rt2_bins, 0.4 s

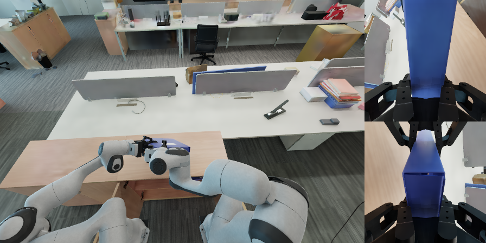R 399 38 739, 65 2 -76, 75 -13 64, 34. L 456 113 688, 34 -75 -56, -75 14 -64, 34. Camera -45 -65 1558, 62 -2 -78, -5 -100 -2

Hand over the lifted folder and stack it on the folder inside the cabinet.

0 128 128 127 127 128 127 255 128 128 128 128 129 127 58
